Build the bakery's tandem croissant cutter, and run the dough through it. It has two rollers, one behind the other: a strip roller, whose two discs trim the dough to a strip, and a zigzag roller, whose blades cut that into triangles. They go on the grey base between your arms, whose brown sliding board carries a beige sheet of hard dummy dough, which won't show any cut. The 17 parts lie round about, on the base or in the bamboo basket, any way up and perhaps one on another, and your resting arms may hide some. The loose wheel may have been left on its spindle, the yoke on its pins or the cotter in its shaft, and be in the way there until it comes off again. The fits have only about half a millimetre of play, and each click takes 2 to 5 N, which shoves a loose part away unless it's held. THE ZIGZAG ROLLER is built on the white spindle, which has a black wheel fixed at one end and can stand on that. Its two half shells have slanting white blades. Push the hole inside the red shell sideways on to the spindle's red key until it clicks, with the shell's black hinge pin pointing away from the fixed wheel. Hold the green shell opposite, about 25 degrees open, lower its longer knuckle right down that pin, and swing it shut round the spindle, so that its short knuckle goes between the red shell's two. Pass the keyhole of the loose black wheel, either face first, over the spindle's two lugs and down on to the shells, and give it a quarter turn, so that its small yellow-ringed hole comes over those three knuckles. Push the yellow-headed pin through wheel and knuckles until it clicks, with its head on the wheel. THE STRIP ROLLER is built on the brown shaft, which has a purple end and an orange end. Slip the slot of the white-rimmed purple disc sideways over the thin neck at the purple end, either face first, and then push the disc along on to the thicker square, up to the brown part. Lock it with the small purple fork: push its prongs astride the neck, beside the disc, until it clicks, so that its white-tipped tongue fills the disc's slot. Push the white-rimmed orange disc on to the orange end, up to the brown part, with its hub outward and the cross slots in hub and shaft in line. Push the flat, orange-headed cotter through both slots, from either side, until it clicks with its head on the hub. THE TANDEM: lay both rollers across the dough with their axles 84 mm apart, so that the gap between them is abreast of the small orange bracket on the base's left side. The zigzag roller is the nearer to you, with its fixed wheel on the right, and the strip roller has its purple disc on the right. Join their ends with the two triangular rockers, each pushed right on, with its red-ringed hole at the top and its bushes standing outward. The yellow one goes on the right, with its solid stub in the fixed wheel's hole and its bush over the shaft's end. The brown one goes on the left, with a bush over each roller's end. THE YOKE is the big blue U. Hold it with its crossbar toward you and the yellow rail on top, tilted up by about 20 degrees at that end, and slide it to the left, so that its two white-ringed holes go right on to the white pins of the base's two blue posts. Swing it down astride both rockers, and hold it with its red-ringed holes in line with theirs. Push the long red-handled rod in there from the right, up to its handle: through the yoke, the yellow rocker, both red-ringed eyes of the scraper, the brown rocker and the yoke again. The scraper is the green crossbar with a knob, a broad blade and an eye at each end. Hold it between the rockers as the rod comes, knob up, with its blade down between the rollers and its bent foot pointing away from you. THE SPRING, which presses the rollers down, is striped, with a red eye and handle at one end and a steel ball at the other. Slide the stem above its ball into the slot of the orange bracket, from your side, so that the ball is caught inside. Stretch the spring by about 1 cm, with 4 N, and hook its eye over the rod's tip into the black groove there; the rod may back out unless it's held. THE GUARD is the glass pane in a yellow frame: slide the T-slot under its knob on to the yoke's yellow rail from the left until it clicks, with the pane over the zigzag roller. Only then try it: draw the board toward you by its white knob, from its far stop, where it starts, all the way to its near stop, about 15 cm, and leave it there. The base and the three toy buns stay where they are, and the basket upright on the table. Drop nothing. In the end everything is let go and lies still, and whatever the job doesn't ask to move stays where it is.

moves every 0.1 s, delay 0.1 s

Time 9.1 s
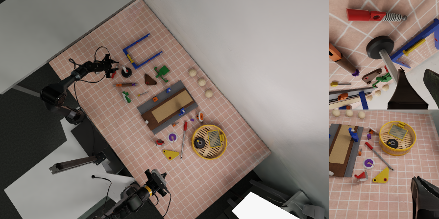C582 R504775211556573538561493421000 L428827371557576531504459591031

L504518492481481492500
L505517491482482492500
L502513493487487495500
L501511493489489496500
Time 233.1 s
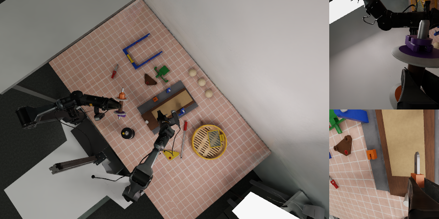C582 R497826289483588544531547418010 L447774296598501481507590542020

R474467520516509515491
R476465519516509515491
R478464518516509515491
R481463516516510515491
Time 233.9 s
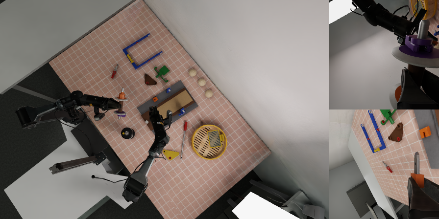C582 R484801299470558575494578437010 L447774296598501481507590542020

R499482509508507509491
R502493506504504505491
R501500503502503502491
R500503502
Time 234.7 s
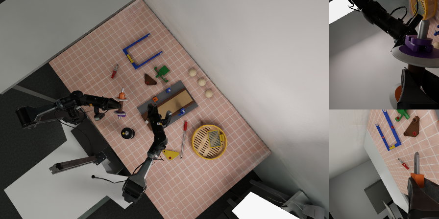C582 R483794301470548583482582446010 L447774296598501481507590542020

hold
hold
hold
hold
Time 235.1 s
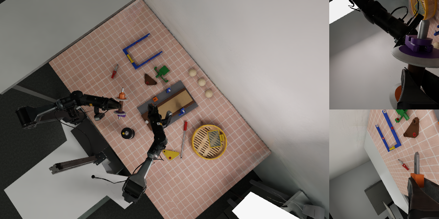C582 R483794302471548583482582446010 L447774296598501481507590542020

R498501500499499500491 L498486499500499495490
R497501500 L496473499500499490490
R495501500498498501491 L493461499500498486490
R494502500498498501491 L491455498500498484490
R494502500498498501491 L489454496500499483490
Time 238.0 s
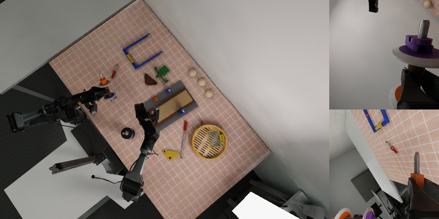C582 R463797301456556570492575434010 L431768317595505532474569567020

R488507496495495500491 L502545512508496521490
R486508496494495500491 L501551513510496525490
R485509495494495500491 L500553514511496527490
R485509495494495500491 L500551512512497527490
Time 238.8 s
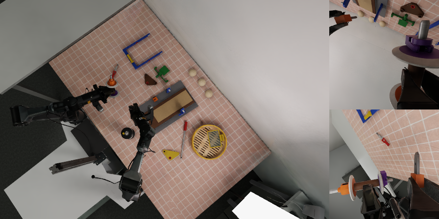C582 R454800299450562561497569428010 L431792324581538545443536573020

R488512493493495500491 L502538504517504525490
R488512493493496500491 L503536502517506524490
R489512493493496500491 L504535500518507524490
R490512493493496500491 L506534497518508523490
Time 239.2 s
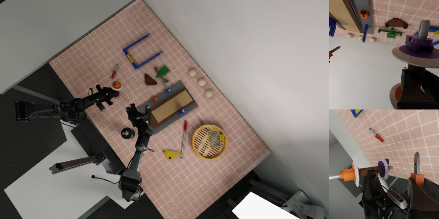C582 R450803298448565556500565424010 L433803325572550548440511579020

R491513493493496499491 L507531495519509522490
R492513493494496499491 L508529492519511522490
R492512493494497499491 L509528491519512521490
R493512493494497500491 L511527488519513520490
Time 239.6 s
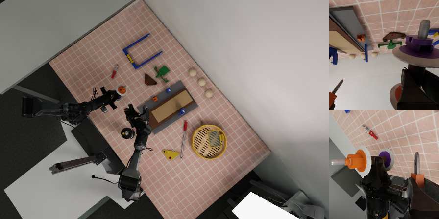C582 R447805296446567551503562422010 L436812322566557549449486585020

R493513492493497500491 L513524486519514519490
R494514492493497500491 L514523483519515518490
R495513492493498500491 L513521482518515517490
R497511494495498500491 L509515488514511512490
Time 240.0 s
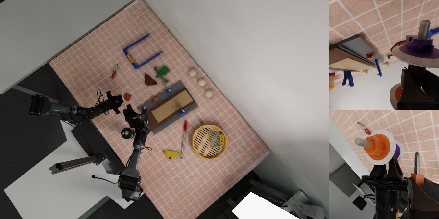C582 R445807295446569548505559420010 L440821316562562549466465587020

R498510495495499500491 L507513490513510510490
R499510495496499500491 L506512491512510509490
R500510496496499500491 L506511491512510509490
R500510496496499500491 L505510492511509508490
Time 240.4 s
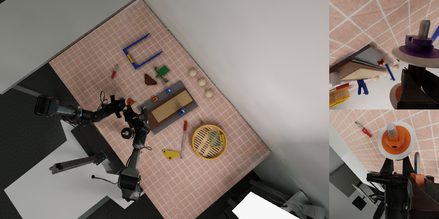C582 R445808295445569547505558419010 L443825311561564548479455587020

R501508497496499500491 L504506495510506507490
R501508497497499500491 L503505497509505506490
R501508497497499500491 L502505498509505505490
R501507498497498500491 L501507497508505505490
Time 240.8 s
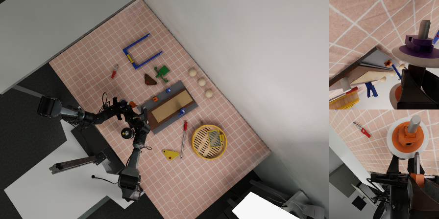C582 R445809295445570546505558418010 L444827308560564547487450585020

R501507498497498500491 L501507497508505505490
R501506498 L502506497508506505490
R501503499 L501504498508505505490
R502502499 L501502500508504504490
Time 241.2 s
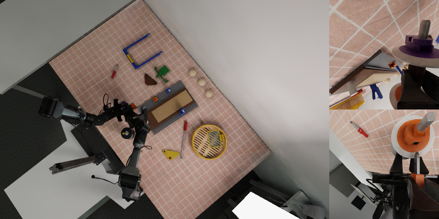C582 R444811294444570544505556417010 L445829306560565546491448585020

R502502499 L500502502507503503490
R502502499 L499502504506502502490
R502501500 L499501504506502502490
L499501504506501502490
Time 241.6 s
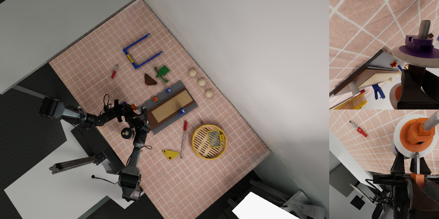C582 R444811294444571543506556417010 L445829305560565546493446584020

L498502504506501502490
L499501503504501502490
L499501502503501501490
L499501501
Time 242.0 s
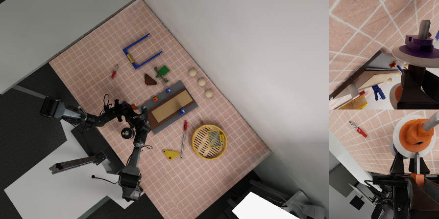C582 R445811294444571543506555417010 L445829306560564548494443582020

L499501501
L498502500
L498502500
L498502500
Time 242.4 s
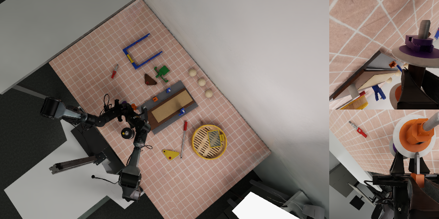C582 R445811294444571543506555417010 L445829306560563549495442581020

hold
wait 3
R502502500500501499491
R504504500
R504504500
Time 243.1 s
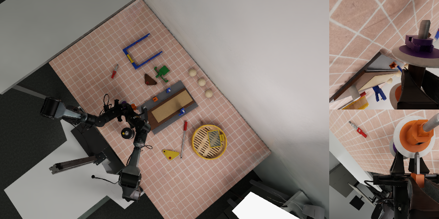C582 R445811294444571543506555417010 L445830306560564549495442581020

R503504499
R502504499
R501504499
R500503499
R500503499
R500502499
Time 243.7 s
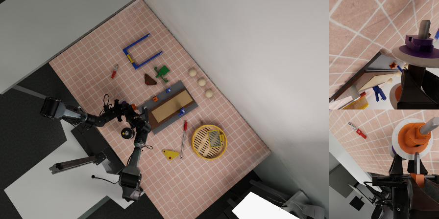C582 R445812294445571543506555417010 L445830306560564549495442581020

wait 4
R501500502
R501500502
R502500503501501499491
R502501503
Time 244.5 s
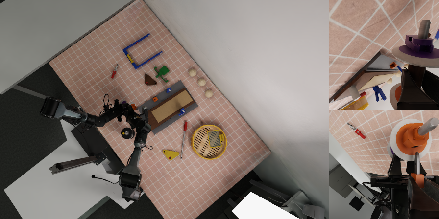C582 R446812294445572543506555417010 L445830306560564549495442581020

R503502503
R502502503
R503503503
R504503504
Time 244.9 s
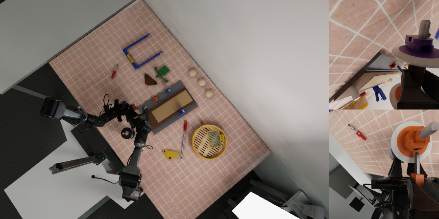C582 R446813294445572543506555417010 L445830306560564549495442581020

R505503505
R506503506
R506502505
R506501505
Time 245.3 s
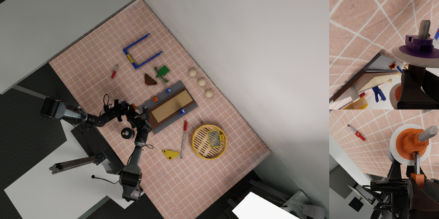C582 R446814295445572543507555417010 L445830307559564550495442581020

R506501504 L501499499
R506501504 L501499499
R506501504 L501499499
R506501504 L501499499
R506501504 L501499499
R505501503 L501499498
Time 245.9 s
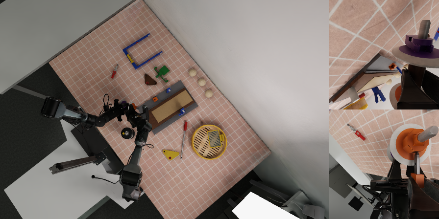C582 R446814295445572542507555417010 L445830307559564550495442581020

R505501503 L501499498
R505501502 L501499498
R505501502 L501499498
R505501502 L501499498
R504501502 L501499498
R504501502 L501499498
R504501502 L501499498
R504501502 L501499498
R504500502 L501499498
R503500502
R503500502
R503500502
R503500502
R502500502
R502500502
R503500502
R502500502
R502500502
R502500502
R502500502
R500497500501500501491
R498494497501499502491
R497493496
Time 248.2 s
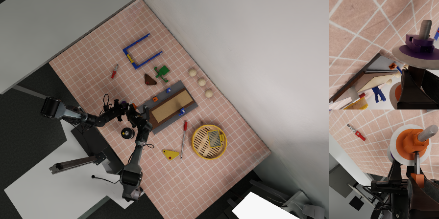C582 R447814295444571543507555417010 L445830307559564550495442581020

R495493496
R487493494 L498503505
R485492494500497502491 L497505506
R485492494500497502491 L497505506
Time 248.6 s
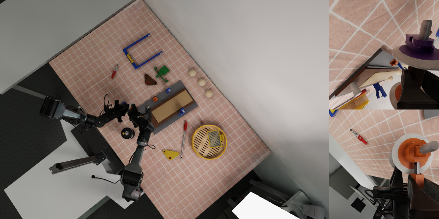C582 R450815296446571545505556417010 L446829305561563548496442582020

R484492493500496502491 L497504506
R484491493500496502491 L497504505
R484491493500496502491 L497504504
R484492493500496502491 L497503503
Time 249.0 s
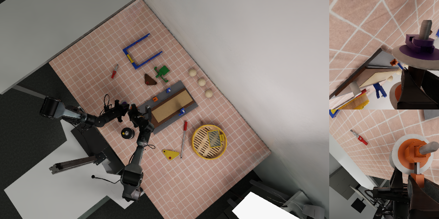C582 R450815296446571545505556417010 L446829305561563548496442582020

R486493494499497502491 L497503503
R489495495499497502491 L498502502
R493497497 L499501502
R496499498
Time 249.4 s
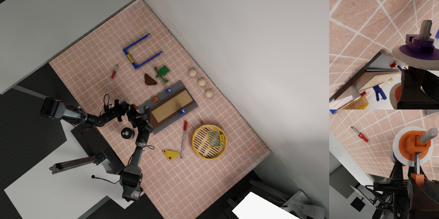C582 R448813295445571545505557418010 L445830306560564549496442581020

R497500498 L500498500
R498500499 L501498500
L500498501
hold
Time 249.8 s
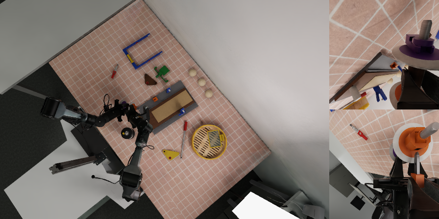C582 R447812295444570544506556417010 L445830306559564549496442581020

hold
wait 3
R500503500499499501491
R500505501498498502491
R500505501498498502491
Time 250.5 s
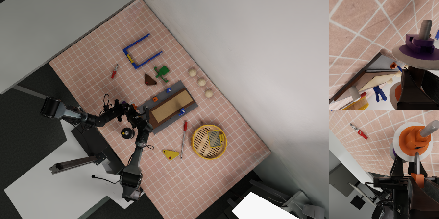C582 R447812295443570543506556417010 L445830306559564549496442581020

R501505500
R501503500
R502503500
R502503500
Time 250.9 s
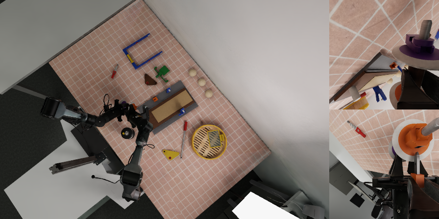C582 R446813295442570541506555417010 L445830306559564549496442581020

R502503500
R502503500
R502502500
hold
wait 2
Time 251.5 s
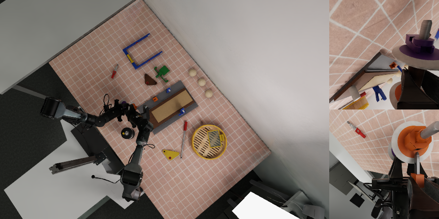C582 R447813295442570541506555417010 L445830306560564549496442581020

hold
R501500500
R502500500501500500491
hold
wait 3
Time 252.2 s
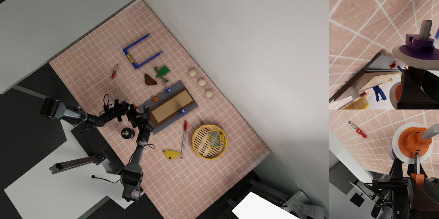C582 R447813295442569542507556417010 L445830306560564549496442581020

hold
hold
R501500500
R501501501
R502501502
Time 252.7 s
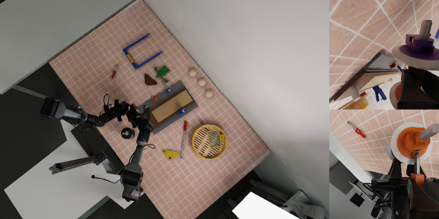C582 R447814295441570542507555417010 L445830306560564549496442581020

R503502503
R504504504
R505505505
R504504505
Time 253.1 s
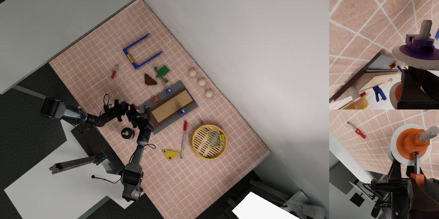C582 R447814295441569542507555417010 L445830306560564549496442581020

R504503504
R503502503
R503502502
R503502502
R503502502
R502502501
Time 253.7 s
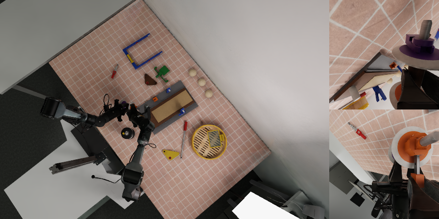C582 R448815296441569542506556417010 L445830306560564549496442581020

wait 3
R500500500500501500491
R499499499
R500501500
R501503501
R504506503
R506508505
R506508505
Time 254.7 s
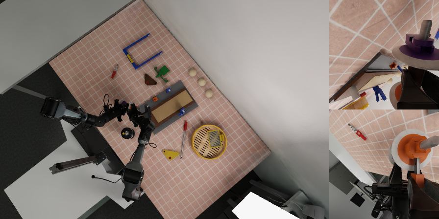C582 R449815297441569542506556417010 L445830306560564549496442581020

R505508505
R505507505
R504506504
R504506503
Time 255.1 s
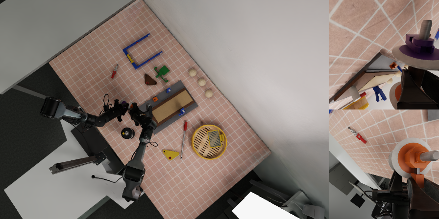C582 R451818298442569542506556417010 L445830306559564549496442581020

R504506504
R503505503
R502503502
hold
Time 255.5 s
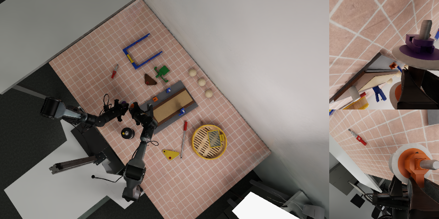C582 R452819299442569542506556417010 L445830306559564549496442581020

hold
R501502500
R501502500
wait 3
R500501499
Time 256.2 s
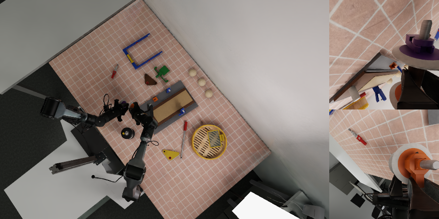C582 R452819299441569542506556417010 L445830306559564549495442581020

R499500499
R499500499500500501517
R499500499500500501517
R499500499500500500513
R497497500
R496495500
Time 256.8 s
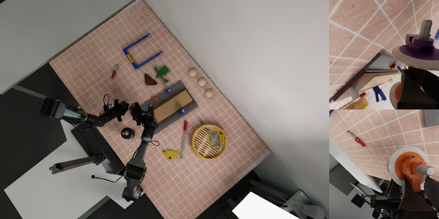C582 R453820299441569542505555417026 L445830306559564549495442581020

R496495500
R497495500
R500493499
R502491498
R506488495
R509486492
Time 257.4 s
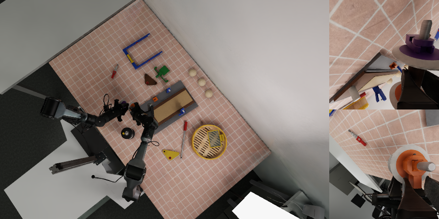C582 R453819299441569543505556417026 L445830306559564549495442581020

R515481489
R518479486
R513484489
R507491493
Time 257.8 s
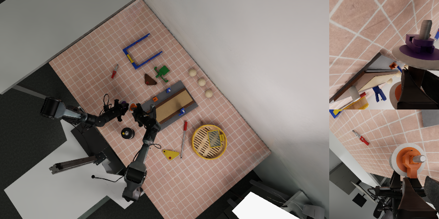C582 R457813296442568544504557418026 L445830306559564549495442581020

R503496496
R501498497
R502498497
R502498497
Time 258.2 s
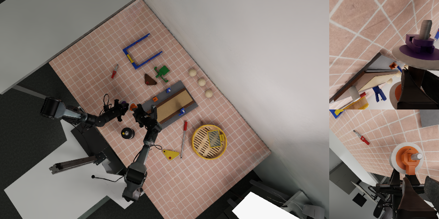C582 R458812296441568544505556418026 L445830306559564549496442581020

R502498498
R501498499
hold
hold
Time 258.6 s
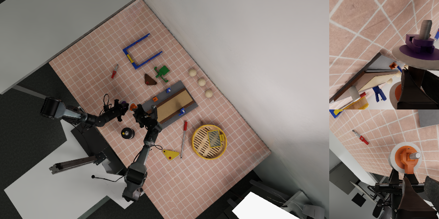C582 R458812295441569543505556417026 L445830306559564549496442581020

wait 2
R502497500
R503495501502500499500
R505492502503500498500
R506490502504500497500
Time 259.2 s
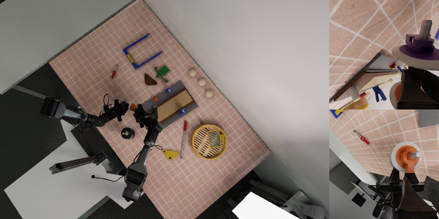C582 R459811295442569543505556418026 L445830306559564549496442581020

R507487502505500496500
R508485502506500495500
R510484502506500494500
R511483503507500494500
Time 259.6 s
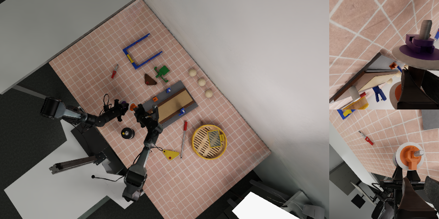C582 R461806295444569547507560420026 L445830306559564549496442581020

R512482502507500494500
R512482502507500493500
R513482501507500493500 L506494499497498497490
R513482500507500493500 L511489498495496494490
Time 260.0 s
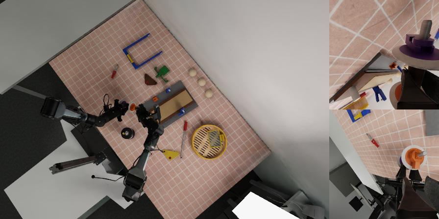C582 R464800296449569551511565425026 L445830306559564549495442581020

R513483499507501493500 L520480496491493489490
R513483498506501493500 L525474496488490486490
R513483497506500492500 L528472497486488484490
R514484497506500492500 L527472498485488484490
